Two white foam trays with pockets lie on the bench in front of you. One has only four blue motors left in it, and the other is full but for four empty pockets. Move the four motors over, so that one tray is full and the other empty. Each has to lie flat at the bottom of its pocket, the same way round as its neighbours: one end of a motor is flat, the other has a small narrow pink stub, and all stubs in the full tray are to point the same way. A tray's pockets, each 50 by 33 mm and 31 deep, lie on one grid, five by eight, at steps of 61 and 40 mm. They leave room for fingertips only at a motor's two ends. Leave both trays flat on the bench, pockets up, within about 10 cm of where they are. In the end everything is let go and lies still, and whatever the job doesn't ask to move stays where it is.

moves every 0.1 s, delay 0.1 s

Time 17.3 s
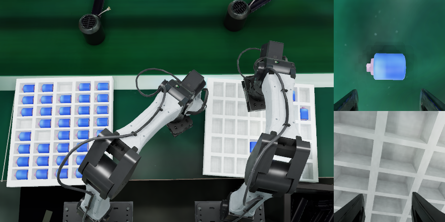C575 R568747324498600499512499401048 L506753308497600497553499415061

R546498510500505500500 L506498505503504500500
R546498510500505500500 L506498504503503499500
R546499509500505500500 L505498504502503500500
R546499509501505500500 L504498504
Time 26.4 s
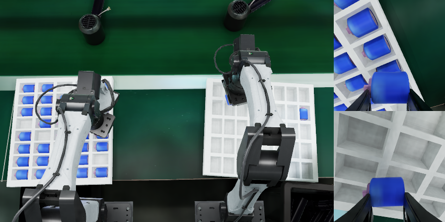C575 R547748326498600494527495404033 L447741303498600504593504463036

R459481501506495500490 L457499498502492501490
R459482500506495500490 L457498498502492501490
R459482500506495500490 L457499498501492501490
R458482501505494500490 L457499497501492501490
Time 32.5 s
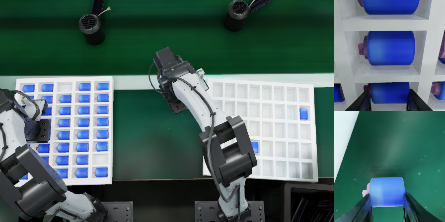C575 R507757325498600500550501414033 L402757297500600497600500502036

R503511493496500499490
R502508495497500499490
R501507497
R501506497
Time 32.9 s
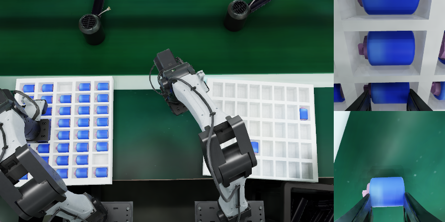C575 R508758324498600498550499414033 L402757297500600497600500502036

R501506498
R501504498
R500502499
hold
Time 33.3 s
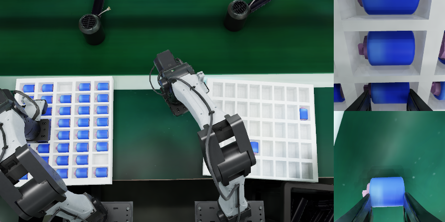C575 R508760323499600497550498414033 L402757297500600497600500502036

L499499501
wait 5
R500500500500500500528 L499499501501500501514
R500500500500500500528 L499499501501500501506
R500500500500500500517
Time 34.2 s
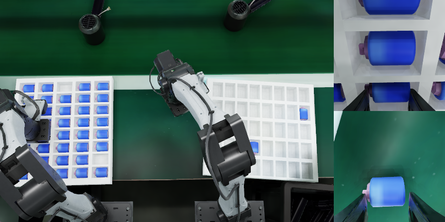C575 R508760323499600497550498414059 L402757297500600497600500502040

hold
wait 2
R499482503501500500500 L500486501504500502500
R498465505502500501500 L499473502507500505500
R503460509504502502500 L507468504507503505500
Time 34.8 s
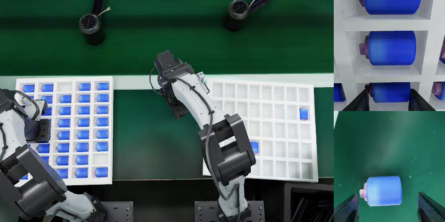C575 R508757322500600494550494414059 L402755298498600499600502502041

R508462511506504502500 L513465506507506505500
R521468505506505502488 L526479506502509502500
R534471506507507502488 L536490507500511500500
R543476503506508502494 L540494508500511500500
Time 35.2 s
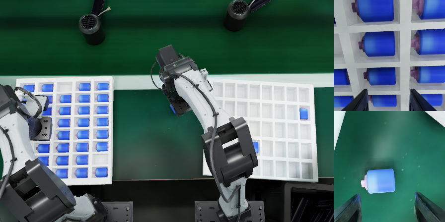C575 R515750323499600496546497411048 L409748301496600504600505492041

R546484498504507501500 L542496505500511500500
R545489496503506501500 L544500501498510499500
R544489495503506500500 L545503499496509499500
R543488496504506501500 L544503499497509499500
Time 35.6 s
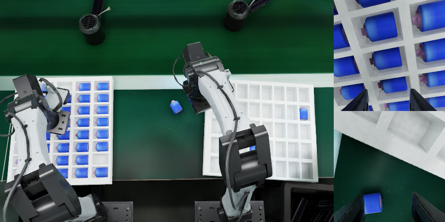C575 R528750322499600494539495408048 L421747306496600506598505479041

R543488497505506500500 L543503499497508499500
R544489497505506500500 L542503498497508499519
R544489497504505500500 L542502498497508500519
R544490497504505500500 L542502499497509500509
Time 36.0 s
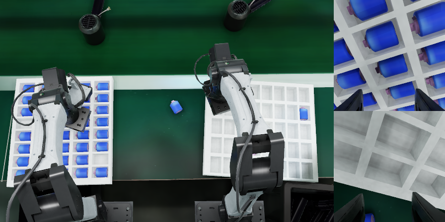C575 R542749321498600494531495405048 L435747309498600505594504466060

R544490497504505500500 L541502499497509500500
R544490496504505500500 L541502502497508500500
R544489496505505499500 L540502504498508500500
R543489495505505499500 L540502506498508500500
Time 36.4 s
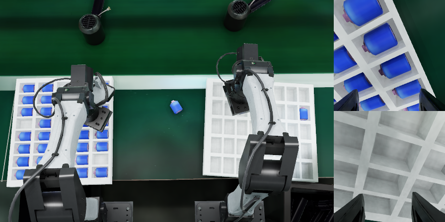C575 R556750320497600494523495403048 L449747311499600504589503454060

R543489496504505499500 L540502506498509501500
R544490496504505499500 L540502507497509501500
R545490498504505499500 L540502506497509501500
R545489500504505498500 L540502506498509501500
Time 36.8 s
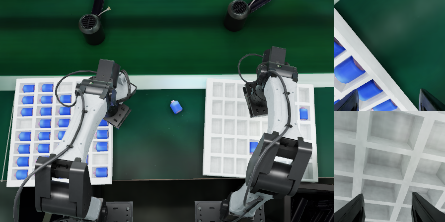C575 R570749318496600495516496401048 L463747314499600503582503443060

R546490501504505498500 L540502506498509501500
R546494500503505499500 L540503506498509501500
R546496498502506499500 L539503506497509501500
R546495498501506499500 L540503505497509501500
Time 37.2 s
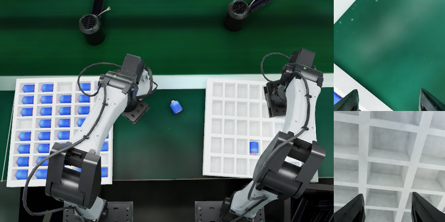C575 R584748318497600498508498400048 L476747318499600503574502433060

R545494498501505499500 L540503506498510501500
R546494498502505499500 L541504506498510501500
R546495497502506498500 L540504505498510502500
R546497497502506498500 L540505505498510502500
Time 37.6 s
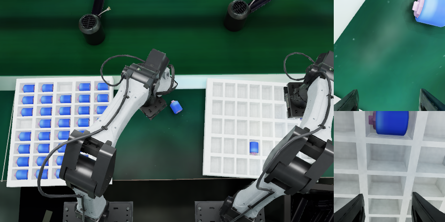C575 R598748318497600498501498400048 L489747321499600502566502425060

R543499497501506499500 L538505504498510502500
R532498498501504499500 L527505502498508501500
R522499499 L522507501498507501500
R515499500 L520508501498507502500
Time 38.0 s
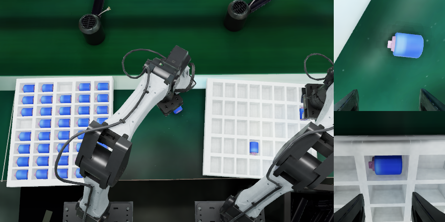C575 R608750317496600498495498400048 L499747324499600502560502420060

R514499501501502498500 L521509501498507502500
R513500500501502498500 L519510499498507502500
R512498500501502498500 L512508498498505502500
R510500500 L508508497498505502500
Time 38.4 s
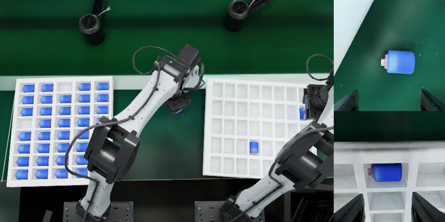C575 R609751317496600498495497400048 L505748325499600502555502417060

R510502501 L506509497498504501500
R509505501 L506511497498504501500
R509506500 L506511497498504502500
R507508498 L506512496498505502500
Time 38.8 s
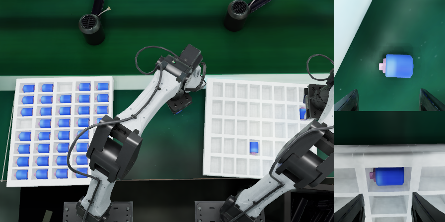C575 R610752318497600499495499400048 L506749325499600501554501416060

R505509496 L506511497498504502500
R504508495 L505508497498504501500
R504505495 L505507498499503501500
R505503495 L504506498499503501500
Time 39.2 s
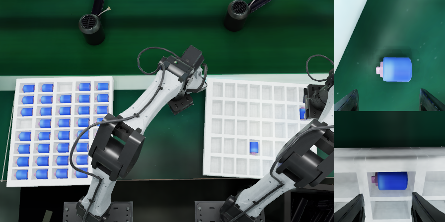C575 R611753318497600499495499400048 L506751325498600500552501415060

R505503495 L504506498
R504502496 L504506498
R502501498 L503505498
R501501499 L502503499
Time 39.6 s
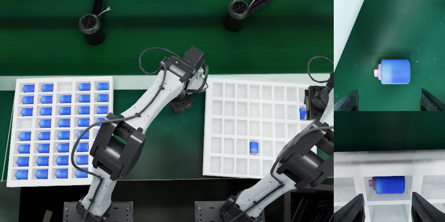C575 R611754317497600499494499400048 L507752325498600499551501414060

hold
hold
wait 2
R501504499 L501505498
R500507499 L501509497
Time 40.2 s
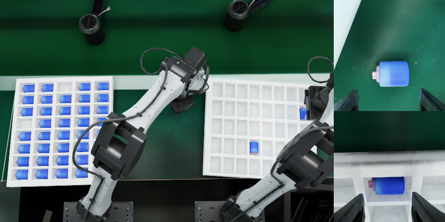C575 R612754317498600499494499400048 L508752325498600500550501414060

R499508498 L501512495
R499506498 L497512493
R500502499 L494514491497499502500
L494515492497499502500
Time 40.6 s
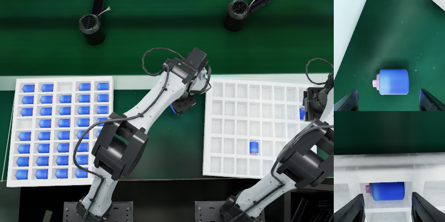C575 R612757317497600499494499400048 L509753326500600502550502413060

L493516492497499502500
L493517492497499502500
L493515492497499503500
L493512492497499503500
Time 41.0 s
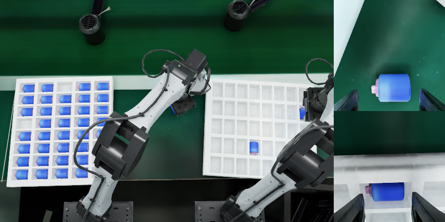C575 R612757317497600499494499400048 L509756326499600502550502413060

L494509493497499502500
L494508493497499502500
L494508493497499502500
L494508493497499502500
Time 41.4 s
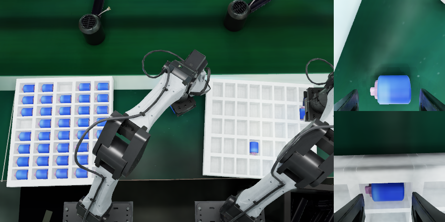C575 R612757317497600499494499400048 L509757325499600501550502413060

L495507494498499502500
L496504496
L498502498
hold
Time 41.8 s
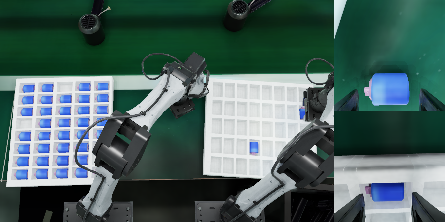C575 R612757317497600499494499400048 L508759324497600499550500413060

hold
hold
R500503500500500501490
R499506499499500501490
R499508499499500502495
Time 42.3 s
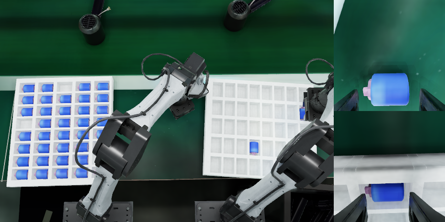C575 R612757316497600498494498400039 L508759324497600499550500413060

R499506499
R499503500
R499503500
R499503500
R499503500
R499503500
R499502500
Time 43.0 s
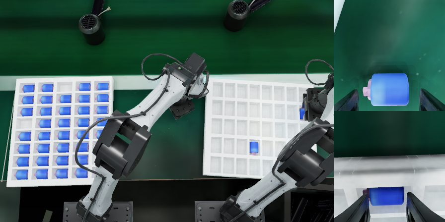C575 R612758316496600498494498400039 L508759324497600499550501413060

hold
hold
hold
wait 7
R500500500500500500485 L500499500500500500465
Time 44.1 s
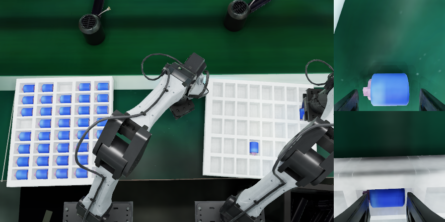C575 R612759317496600498494498400038 L508759324497600499550501413060

R500500500500500500485 L500498501500500500465
R499500500500500500491 L500498501500500500483
R499500500500500500492 L500499500500500499489
R499500500500500500492 L501499501500500499489
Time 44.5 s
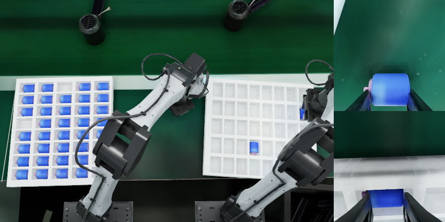C575 R612759316496600498494498400033 L508759324497600499550501413036

L500499500500500499489
R499491501501500499490 L502481502
R500481501503500497490 L503464505502500499490
R501472502505500495490 L504456509504497497490
R501464503507500494490 L504455513506494495490
R503455505507500493490 L491459511505490496490
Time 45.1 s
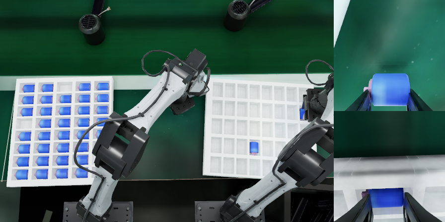C575 R612757316497600499494499400033 L508751323496600498551500414036

R505452507507500494490 L480462513505487497490
R496460508506497495490 L469471515504484497490
R488465511507494494490 L462477518504483497490
R473471509506491495490 L458486515503484497490
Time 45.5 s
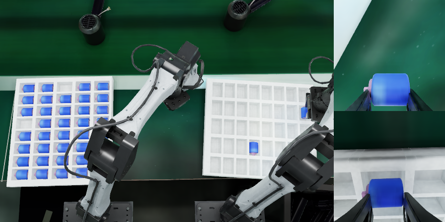C575 R611749316498600501494501400033 L500742326498600501562502421036

R460477508504488496490 L456493510502485499490
R454482507503486498490 L456497509501485499490
R455484507503486497490 L457496509502485499490
R457485507504487497490 L456496510502485499490
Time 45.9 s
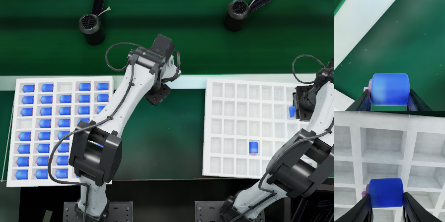C575 R597747315497600499507499400033 L485742328498600501573502432036

R457485508505487497490 L456495510502485499490
R457485508505487497490 L457495510502486499490
R457486507505487498490 L457496509502486499490
R456486507504487498490 L457496509502486499490
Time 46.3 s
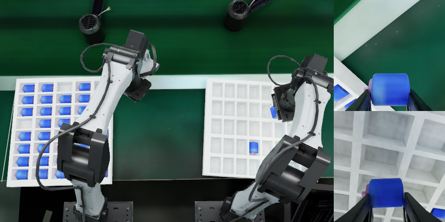C575 R582747315497600498521499402033 L471741330498600501583502444036

R456487507504488498490 L456496509502485499490
R455487507505488498490 L456496509502485499490
R456487505505489498490 L456496509502486499490
R456487506505489498490 L457497509502486499490
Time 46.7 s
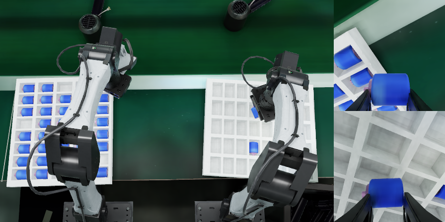C575 R568746315497600497537498407033 L457741332498600501590502457036

R457488506505490499490 L457496509503486499490
R456489506504490499490 L458496510503486499490
R456489505504490499490 L457496511503486499490
R455489504504490499490 L457496512503486500490
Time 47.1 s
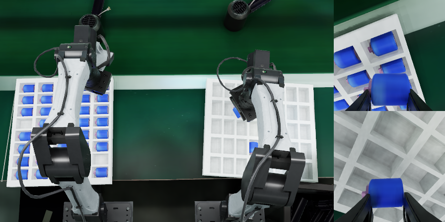C575 R553746316498600497550498413033 L443741333498600502596502471036

R456489502504491499490 L457496515503486500490
R456489502504491500490 L457498516502485500490
R456489502504491500490 L456503514501485499490
R456489503503491500490 L455507513500485499490
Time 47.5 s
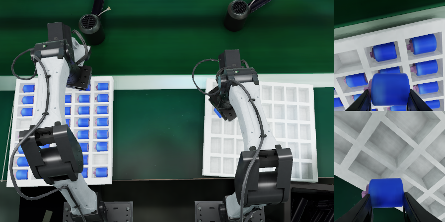C575 R537746315499600496562498422033 L428739336497600506599504488036

R455489505503490500490 L455508512500485499490
R454489507503490500490 L465511510500488499490
R453491509503490500490 L475513508500490499490
R454493507503491500490 L486516506500494499490
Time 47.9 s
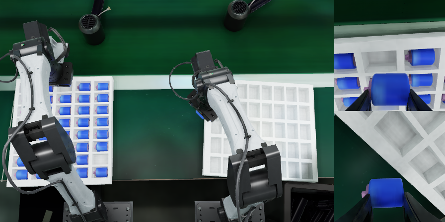C575 R525745315499600496572498430033 L419741337497600504600503498036

R454493507503491501490 L491519506500496500490
R455496507503491501490 L494516504
R458499507502491501490 L495516498497497499490
R468500506502494501490 L496515497497498499490
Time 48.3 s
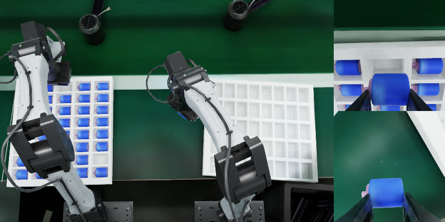C575 R511747315500600495580497440033 L417743339496600507600504500036

R475503506502495501490 L496514497497498499490
R480505506503495501490 L496513497497498499490
R481507506503495501490 L496511498497498499490
R482506506504495502490 L496510498497498499490
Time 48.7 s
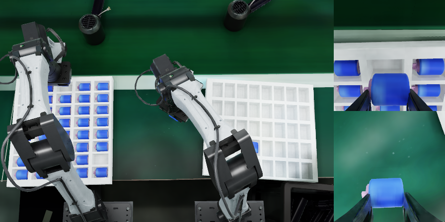C575 R506751314501600494583496444033 L417745339496600505600504501036

R485505505503496501490 L496507498
R489502502502496501490 L498502499
R491504501501496501490
R492504502502496501490
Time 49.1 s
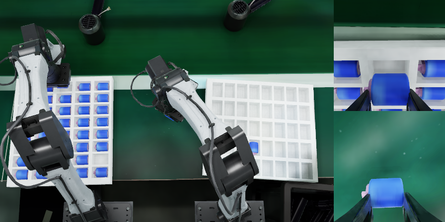C575 R504752315501600495584497446033 L416746338497600504600503502036

R492507501501496501490
R493508499501495500490
R493507498500495500490
R493504498501496500490
